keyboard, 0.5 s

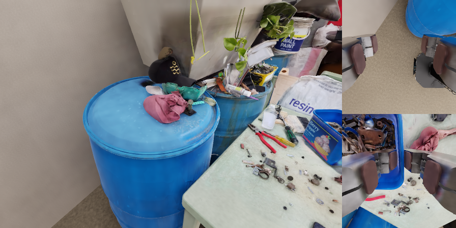R 714 440 434, 0 100 1, -6 1 -100, 23. L -511 307 212, 2 96 30, 100 -2 0, 102. Base. Camera 578, 0 56 83, 100 0 0

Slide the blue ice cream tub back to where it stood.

R> a3 f4 w1 x10 B 0 0 0.2
